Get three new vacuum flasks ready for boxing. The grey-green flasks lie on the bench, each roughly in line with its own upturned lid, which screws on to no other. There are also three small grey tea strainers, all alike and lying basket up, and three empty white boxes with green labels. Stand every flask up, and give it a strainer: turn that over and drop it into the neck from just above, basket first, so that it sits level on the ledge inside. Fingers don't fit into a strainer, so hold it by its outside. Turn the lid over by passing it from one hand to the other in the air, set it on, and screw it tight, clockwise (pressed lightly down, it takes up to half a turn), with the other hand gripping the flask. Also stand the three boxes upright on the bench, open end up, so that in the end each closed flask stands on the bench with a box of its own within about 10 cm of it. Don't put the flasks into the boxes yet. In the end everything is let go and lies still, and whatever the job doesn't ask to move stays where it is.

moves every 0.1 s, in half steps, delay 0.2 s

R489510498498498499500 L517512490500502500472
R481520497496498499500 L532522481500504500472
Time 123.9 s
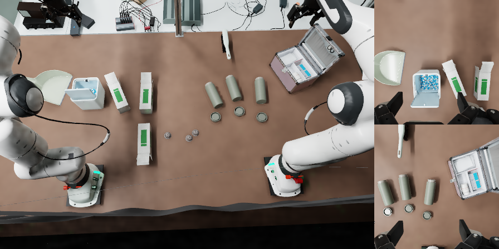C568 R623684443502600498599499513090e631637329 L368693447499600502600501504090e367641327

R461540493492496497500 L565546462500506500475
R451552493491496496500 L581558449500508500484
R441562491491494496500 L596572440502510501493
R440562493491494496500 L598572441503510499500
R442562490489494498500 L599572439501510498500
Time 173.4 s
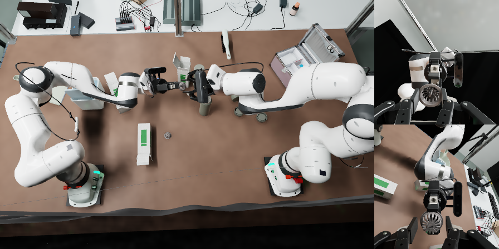C568 R497716388424556532488439578055e635638326 L495718389576444468436444447041e343700373

R605568513492492466516 L497532505521502548490
R606574521493490461506 L506530502524500553490
R606586526491490460500 L514534500525500556490
R601586523491488460500 L513534499523500555490
R601584518490488464500e554542524 L516534501522500556490
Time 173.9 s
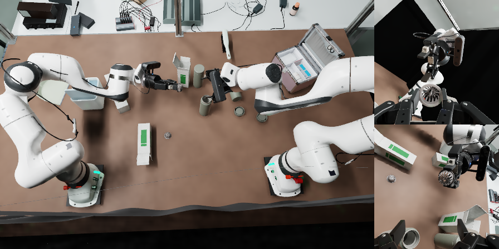C568 R523728391440575527470447579085e666648338 L493728392590479462458435437041e344682366

R602582514491488467500e548536515 L521534502524500557490
R605580506491488470500 L528532502524500557490
R609580507492490473500 L531530504525500556490
R609576499492492476500 L534532506525502556490
R610576495493492478500 L536532508524502557490
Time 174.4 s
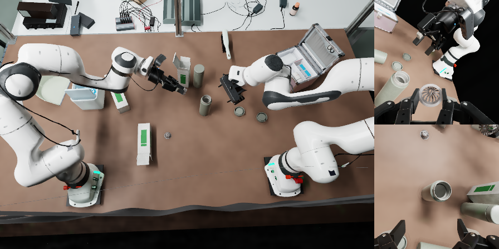C568 R550750395464592515448467579085e678657341 L498737393587534464492438422041e360657352

R610574490493492478500 L542532509524500557490
R610572488494492481500e541526472 L544532510524500557490
R609570485494494484500e540528469 L544532510524500557490
R608570484493494486500 L543530515524500557490
R612570484494492484500 L546528514524500557490
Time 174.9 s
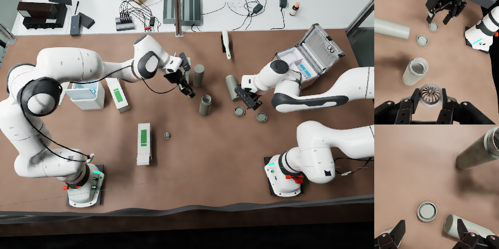C568 R579769394483598508438483576085e686660333 L509745393557579476517460410041e384651342

R609570485494492484500 L548528515524498557490
R605570484493494486500 L545526516523498555490
R598568484493494486500e508504481 L542522516523500552490
R559556492497496491500e503504507 L526522515512500532490
R523548494 L514520512505498513490
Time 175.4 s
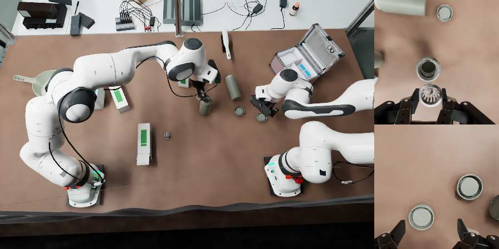C568 R608787390497600501432497573085e691662325 L521753394510599495529492405041e407661343

R500526500 L495510514
R502510501 L494498505
L501494496
L498496499
L496498502
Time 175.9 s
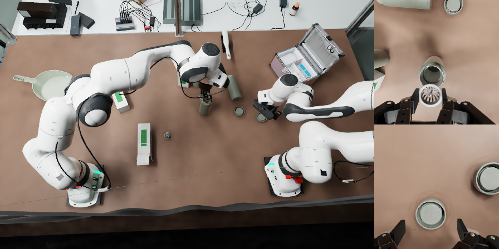C568 R614794389500600501431499573085e691663327 L524756396500600499529499404041e417670344

L496498502
hold
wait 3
R501508498 L512506503
R501516498 L522510507
R500534500 L531526511
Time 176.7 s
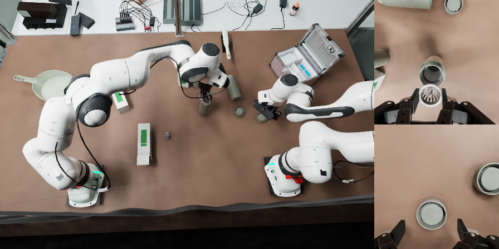C568 R614794389500600500431500573085e691663327 L523756396500600500530500404041e417671344

R499548502 L531536511
R498546503 L519534508
R497534505 L508524503
R498516503 L500506500
R499506502 L500502500
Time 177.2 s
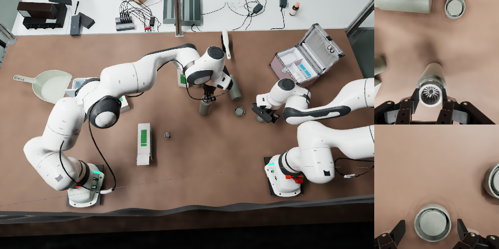C568 R614803388500600500431500572085e689663334 L529763398500600499530499404041e422678345

hold
hold
hold
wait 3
R499500502500500500460 L502500501500500500540
R500500500500500500460 L502498501500500500540
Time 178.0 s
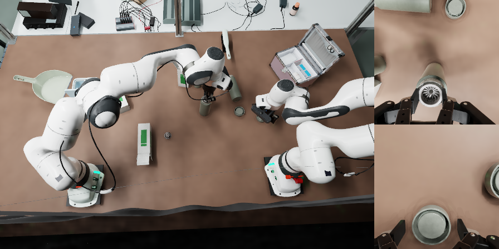C568 R614804388500600500431500572085e689664336 L528764398500600500530500404041e422678345

R500500500500500500460 L502498501500500500540
R500498500500500500460 L500498500500500500540
R500486500500500500460 L500492500499500502533
R500474500500500500460 L500484500499500502524
R493442500492504504460 L506464495504500498515
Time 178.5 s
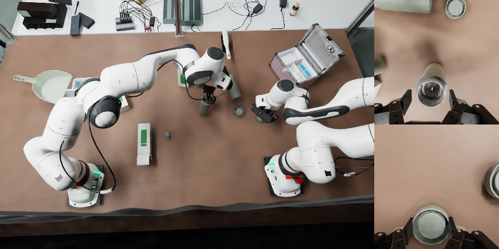C568 R614804389500600500431500572059e689664335 L529764398500600500530500405070e422677345

R484420499486506510460 L512450489507500493507
R458398501471512521490 L521442476516500487500
R440394500458520530490 L529444469521500483500
R426390505450520531490 L534452460525500481500
R427394508449520528490 L533452462526500479500
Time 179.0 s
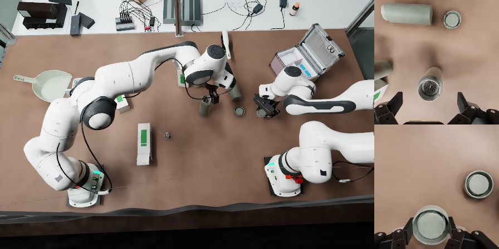C568 R607786389488598487438502578059e694666327 L533752396506600507530505405090e419671341

R425396504448518527490 L534452465526500479500
R427398504445518528490 L531452465526500479500
R430400503443518527490 L529452469526500479500
R429402505443516524490 L526450469526500479500
R432404500444512522490 L519448472523500480500
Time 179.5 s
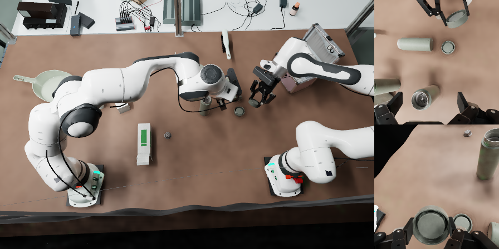C568 R588759390457575450450527582059e698678341 L543739386525592530532521408090e413658331

R433404498441512523490 L515446474523500480500
R436408495441510523490 L507444478526500479500
R440410493442508521490 L502444479526500479500
R442414490442504518490 L494442481525500481500
R441416487440502520490 L486438485525500481500
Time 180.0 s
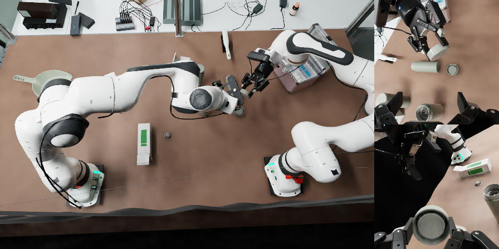C568 R570735389439530427451558565059e695691357 L548724379541577549536536414090e407650321

R445422485440500520490 L481438489523500480500
R446422483439500519490 L479438488523500480500
R446422480442496518490 L479442495523500480500
R445422477442494521490e476536532 L485444497523500480500
R458446484462496513490e479506524 L508480520516500487500
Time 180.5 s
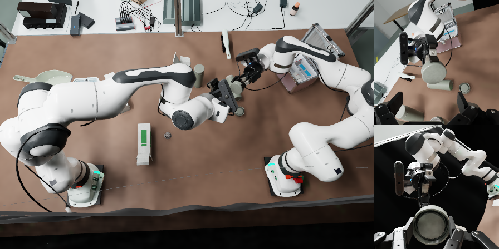C568 R556714385438477425440575527059e692705367 L545707376553556564543547423090e400644314

R471470485484500506490 L531512543506500495500
R493482493 L537530545
R499488494 L529518532
R499496497e498480499 L509498508
R498496499e494480501 L502496501
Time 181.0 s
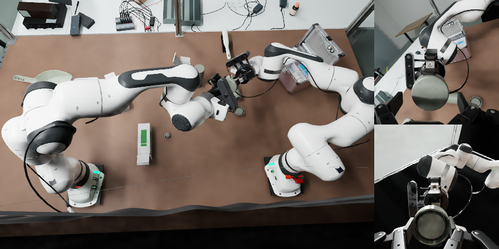C568 R548704380443456431433574507059e689709371 L549706383557546568547550427090e402645316

hold
hold
R501496503
R502496501
hold
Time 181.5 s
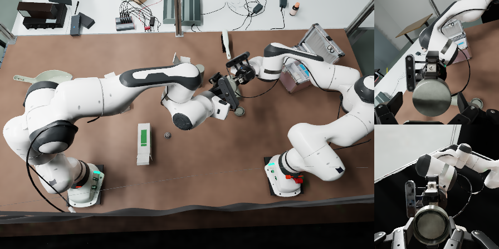C568 R547704380442456431434574508059e688706371 L549706383557545568547550427090e403646316

hold
hold
L501498496500500500460
L501494491500500500460
L500494493500500500460
L499496497500498500460
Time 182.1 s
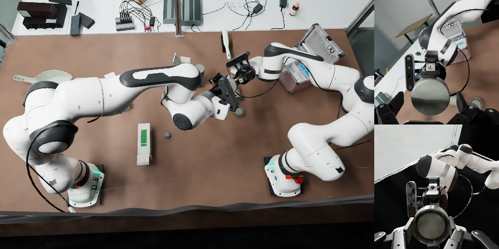C568 R548703380443455431433574508059e688707371 L550706383558545568547550427083e403646316

L497500501500498500460
L498502499500500500460
L498502499500500500460
L498502499500500500460
R500498500500500500531 L498502499
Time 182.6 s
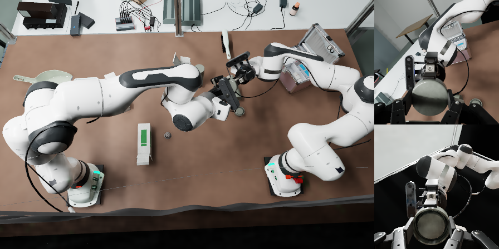C568 R548703380443455431433574508059e688707371 L550705382557545568547550427060e402645316

R500498500500500500531 L500500500
R512508515500500500531 L491494489
R523520527500500500522 L483484479
R523554545513508499513e497494501 L476500474481490497490
R511578551527518499500e496492502 L477526477461482493490
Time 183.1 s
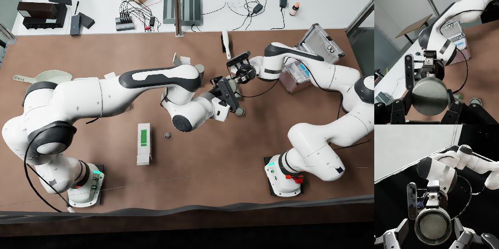C568 R549704382442455432433574508082e688707371 L549705381558545568547550427060e402645316

R490596547542524499500 L490558490446474495490
R477600538549526499500 L498572496440468493490
R470604530552526499500 L501580506437460496490
R475600529552524499500 L499574509439458497490
R482598526552520499500 L489566517441454501490
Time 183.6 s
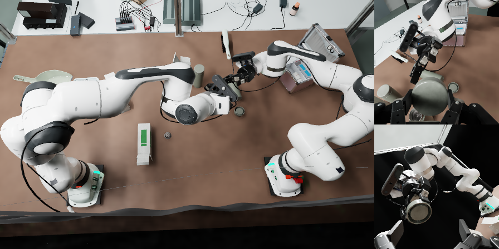C568 R548725394429477434438565544090e688706371 L544717377546568557567514428060e402645316

R484598523553518497500 L484566520443452502490
R488596518551514496500e496478499 L478566529446450505490
R492594516549512495500e497476498 L478564533449448507490
R494594515549508495500 L470560537452444513490
R493594517551508493500 L469558539454444517490
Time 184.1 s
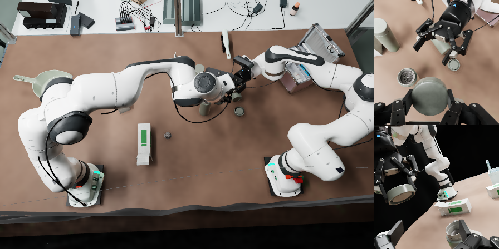C568 R544750401418507443449536578090e688704371 L538736383525592531593486467060e410654326

R493588514546506493500 L471556539462446517490
R492584512544504492500 L473556540466448518490
R483560500528500495500 L485542522479468513490
R472538491512500496500 L498528511489488505490
R483516493 L504508498
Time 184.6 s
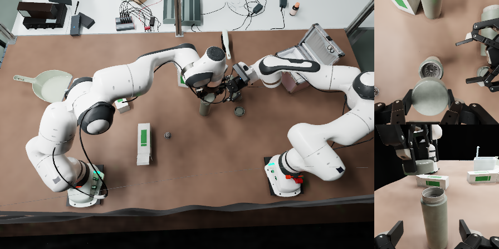C568 R542772404416532456455503589090e687701371 L529753393502600502598498520060e420668337

R496508499
R506502502
R504502501
hold
hold
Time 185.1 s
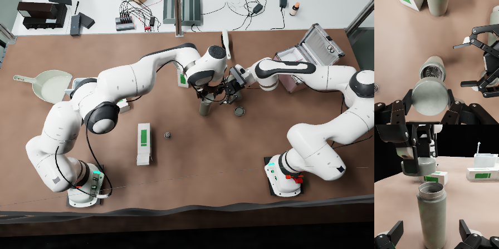C568 R539775404416534458455501589090e685701373 L529756393500600500597500523060e422672339

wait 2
R487508494 L497508512
R473514486 L494514523
R449522475 L495530525
R435528471 L498538521
R445524475 L500540510
R461516483 L499534504
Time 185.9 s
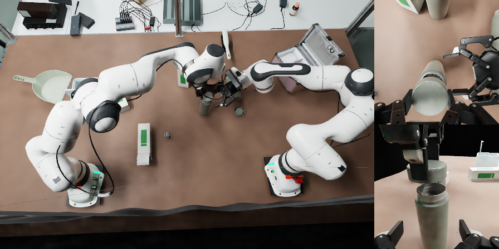C568 R532778400417535457454500589090e681703376 L528759397500600499597500523060e422674341

R486506495 L500522500
L500516500
L502512501
L500512500
L500512500
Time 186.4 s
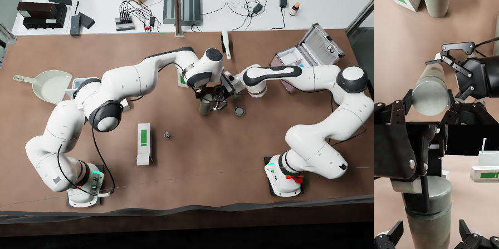C568 R525781396417535457454500589090e676706381 L528766398501600499597500523060e423676342

L500512500
L500512500
L500512500
L500512500
L500512500
L500512500
L500512500
L500512500
L500512500
L500512500
L500512500
L500512500
R498500499500502500460 L500508500
R498500499500502500460 L500504500
R500500500500500500460 L500504500501504503490
R502502501500500500460 L500504500501508503490
R502502501500500500460 L500506500500522500490
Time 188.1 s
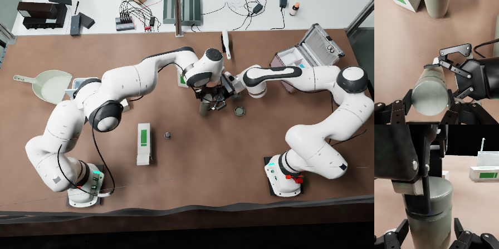C568 R525781396416535458455500589071e677706380 L528766398500600499597500523060e423676342

R500502500500500500460 L501508498500534500490
R500502500500500500460 L500508500500538500490
R500502500500500500460 L500506500500540500490
L500506500500538500490
L500504500500538500490
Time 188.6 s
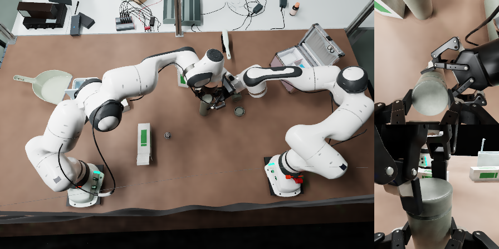C568 R525781396416535458455500589062e677706380 L528767398500600500600500496060e423677343

L498504499500538500490
L498502499500538500490
L498502499500570500490
L498502499500600500490
L497502501498608499490
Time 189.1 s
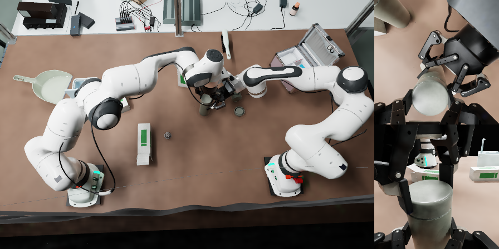C568 R525781396416535458455500589062e677706380 L528767398500600500590500456060e422677344

L497502501500608500490
L497502501500610500490
L497502501501608503490
L498502503499610502490
L498500503500610500490
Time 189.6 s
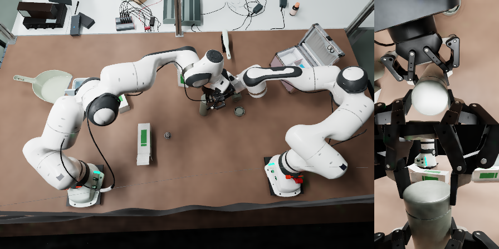C568 R525781396416535458455500589062e677706380 L528767398500600500511500401060e420679347

L498500503500610500490
L502500501500614500490
R499498494 L504502501500614500490
R499496494 L505500503498614499490
R499496494 L504502505499610497490
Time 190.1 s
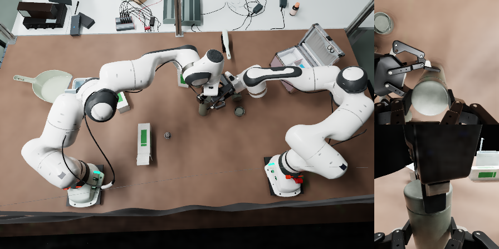C568 R525782397416535459456500590062e677706380 L527767398499600500421499439061e419681351

R499496494 L502502504501568498490
R499496494 L502502504501568498490
R499496494 L502502504503552499490
R499496497 L502502504501516498490
R498496499 L501502506
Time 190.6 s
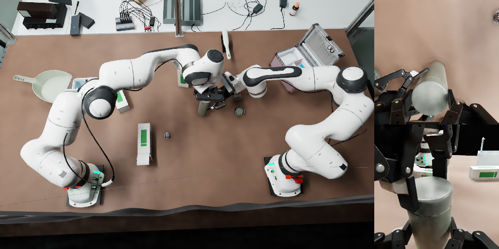C568 R525782397416535458455500589062e677706380 L528767397499600500401499511061e418683353

R498496499 L501502506
R498496499 L501502506
R498496499 L501502506
R498496499 L501502506
R498496499 L501502506
R498496499 L501502506
R498496499 L501502506
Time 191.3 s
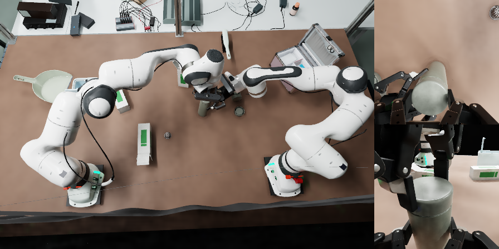C568 R525781397416535458455500589061e677706380 L528767397499600500401499515060e418683353

R498496499 L501502506
L502502504
L502502504
L502502504
L501502506
R498496499500500500529 L502502504500500500526
R498496499500500500529 L502502504500500500526
R519490508500500500529 L502492504501500498526
R543492529501504498521 L501478498500500500519
R573482545505498496511 L486458488502500501511
R583472552511492495500 L471452478503498502500
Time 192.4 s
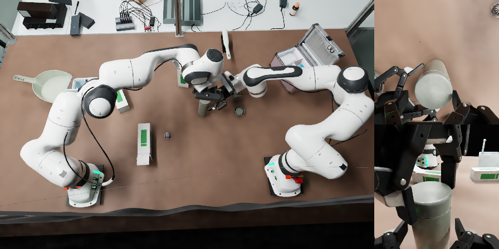C568 R526779397416535458455500589084e677704380 L528766399500600500401500515079e417682353

R563488557522478489500 L440468460511494502500
R525502534516482491500 L449492465509494501500
R504512534519480486500 L432504454512492501500
R510518543530468484500 L413504443516488498500
R528514562537454477500 L376502423524488500500
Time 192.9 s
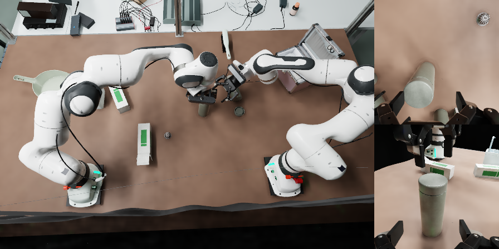C568 R540775406424545453443492582090e679695376 L518759393499600507401498511086e407667348

R523510566533450479500 L368506417524488500500
R521518562531452480500 L374514422522486500500
R541522561527452482500 L383522423518488498500
R551516564524450482500 L381528422518490498500
R559514567518450484500 L383536420514492497500
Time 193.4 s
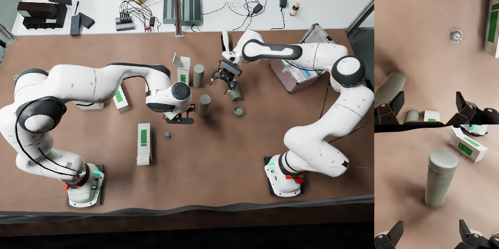C568 R545778419456571445413483547090e661687383 L490762375497597526400497500086e390645326

R560516568518452484500 L384540421511492498500
R570516567515454486500 L389546425508494498500
R579512566513456485500 L392552424508496498500
R579514561508458484500 L399554429506496499500
R570518557506458485500 L401552435507496497500
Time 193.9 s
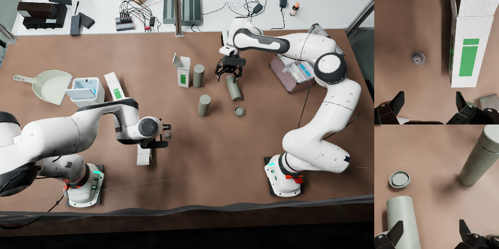C568 R561781433492584446400491500090e645687388 L460772355496593536400499494086e383638286

R541526528504476491500 L444542469
R519532508502494497500 L481534497
R509522497 L504516512
R509508504 L504506505
R503500507
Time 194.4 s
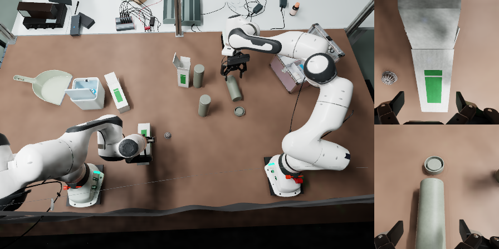C568 R572786440512586450403500477090e638689390 L444784346497592540400500493086e379640274

R503502507
R505504506 L496500499
R505504506
R504502505
R502500504
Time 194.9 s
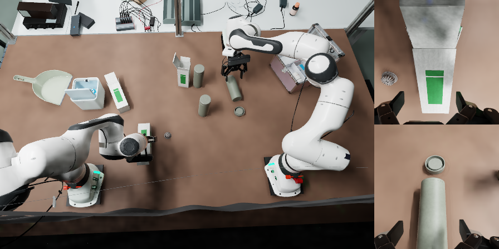C568 R573786440512586450403500477090e639689389 L445784346497592539400500492086e381640276

R501500503
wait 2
R501512496 L497514501
R501522491 L492528502
R502536482 L493542510
R505540479 L497548515
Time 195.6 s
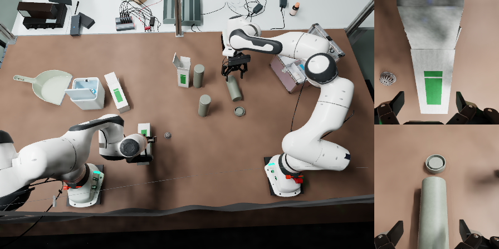C568 R573787440512586450403500477090e640690390 L444785346496592540400500492086e383640276

R507540476 L502548518
R506538477 L503548517
R503528481 L504536515
R502520487 L504526512
R502508494 L507512504
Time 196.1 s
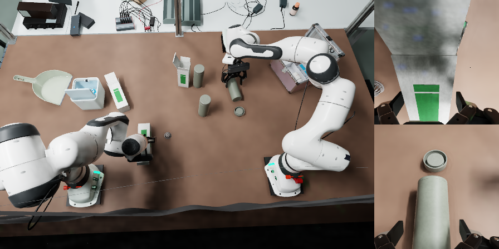C568 R574797435512586450403500477090e643691390 L442797350496592540400500492086e397643281

L503504502
hold
hold
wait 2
R500500500500502500460 L503500499500502500460
R500500500500502500460 L501500498500502500460
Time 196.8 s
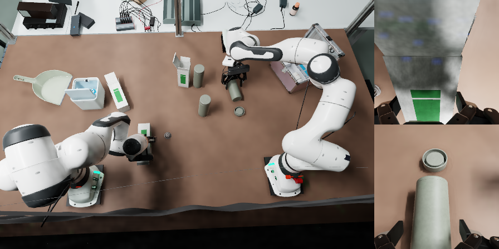C568 R574799434512586450403500477090e644692390 L443799351497592540400500492086e403645281

R498498499500500500460 L501498498500500500460
R498498499500500500460 L500498500500500500460
R500496500500500500460 L500496500500500500460
R502492501500500500460 L500492500500500500460
R500476500500500500460 L498478499499500502460
